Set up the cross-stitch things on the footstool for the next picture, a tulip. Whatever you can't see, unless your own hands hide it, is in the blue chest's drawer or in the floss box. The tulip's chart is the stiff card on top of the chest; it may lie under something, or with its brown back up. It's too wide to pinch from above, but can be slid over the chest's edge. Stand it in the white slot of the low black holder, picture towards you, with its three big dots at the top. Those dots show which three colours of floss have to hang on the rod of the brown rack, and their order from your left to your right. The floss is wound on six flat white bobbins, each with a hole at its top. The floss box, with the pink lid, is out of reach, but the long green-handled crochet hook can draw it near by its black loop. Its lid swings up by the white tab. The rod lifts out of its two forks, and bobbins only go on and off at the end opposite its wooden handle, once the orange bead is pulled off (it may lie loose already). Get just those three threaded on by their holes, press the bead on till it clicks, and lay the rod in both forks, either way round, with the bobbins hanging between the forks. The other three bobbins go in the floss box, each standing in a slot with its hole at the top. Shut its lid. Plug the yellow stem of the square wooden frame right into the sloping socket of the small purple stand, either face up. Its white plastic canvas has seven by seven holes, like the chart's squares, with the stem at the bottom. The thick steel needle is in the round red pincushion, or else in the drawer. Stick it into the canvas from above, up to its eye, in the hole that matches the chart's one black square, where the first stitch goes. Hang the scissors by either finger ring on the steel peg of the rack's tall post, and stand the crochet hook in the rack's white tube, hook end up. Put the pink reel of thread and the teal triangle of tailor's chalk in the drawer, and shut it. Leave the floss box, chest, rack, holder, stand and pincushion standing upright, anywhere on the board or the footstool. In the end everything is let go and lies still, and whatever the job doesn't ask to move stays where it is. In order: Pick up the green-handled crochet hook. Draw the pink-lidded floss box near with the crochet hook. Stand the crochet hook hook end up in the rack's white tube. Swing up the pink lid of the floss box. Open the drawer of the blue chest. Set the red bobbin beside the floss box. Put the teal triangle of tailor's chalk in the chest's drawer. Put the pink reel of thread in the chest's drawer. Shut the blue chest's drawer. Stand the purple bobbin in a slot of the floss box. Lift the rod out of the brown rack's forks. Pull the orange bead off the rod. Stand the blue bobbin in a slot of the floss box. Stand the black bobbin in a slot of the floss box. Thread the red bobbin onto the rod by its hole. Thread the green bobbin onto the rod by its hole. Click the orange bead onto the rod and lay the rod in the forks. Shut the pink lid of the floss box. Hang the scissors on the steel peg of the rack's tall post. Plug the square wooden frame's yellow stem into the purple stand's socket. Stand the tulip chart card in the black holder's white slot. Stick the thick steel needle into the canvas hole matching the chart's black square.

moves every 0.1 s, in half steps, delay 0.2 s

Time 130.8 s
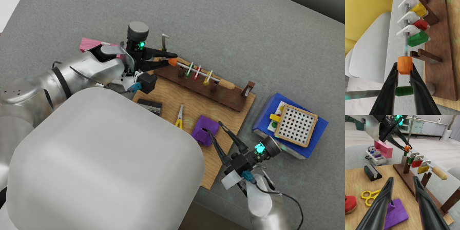C581 R526719278454510588587484547025e547693205 L506729317590541514477573436015e437694286

R528482491472560511500
R526482492472560511500
R526482492473560510500
R512490497486532507500
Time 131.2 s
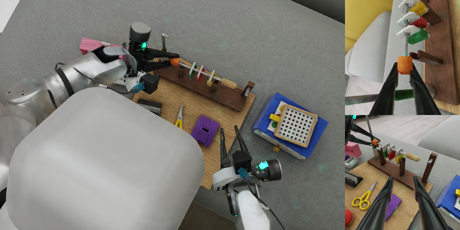C581 R532716277491526596599495510025e547692197 L506728317590541514477573436015e438695286

R500494500
R497498499
R497500499e492506496
hold
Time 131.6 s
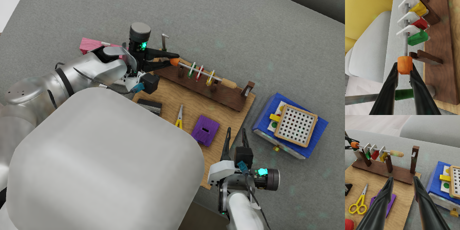C581 R535714277509535593600499490025e546692197 L506729317590541514477573436015e438695286

hold
hold
hold
hold
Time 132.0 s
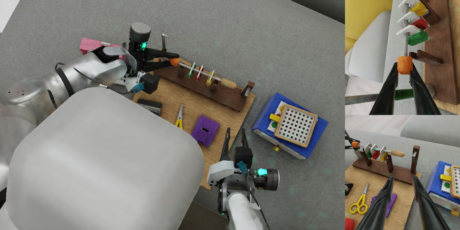C581 R535714276509535593600499491025e545693196 L506729317590541514476573436015e438695286

L500508500500504500490
L498514501502510499490
L500508500502506499490
hold
L502506499
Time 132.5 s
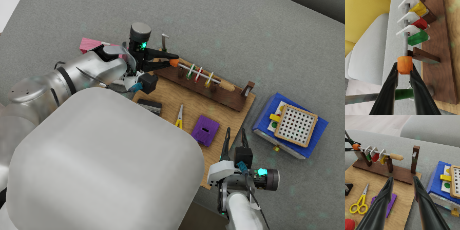C581 R535714276509535593600500490025e545693196 L506730317591541511474574437015e439694286

L500514500
L500516500
L502514499
L502508499500500500514
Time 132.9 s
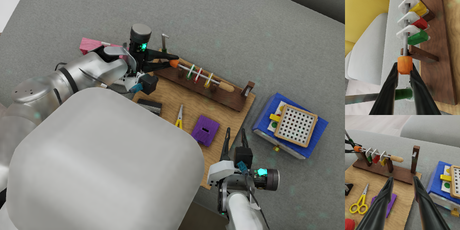C581 R535714276509535593600499490025e545693196 L506733317591541511474574438015e441695286

L500502500500500500511
L500500500499500498508
hold
hold
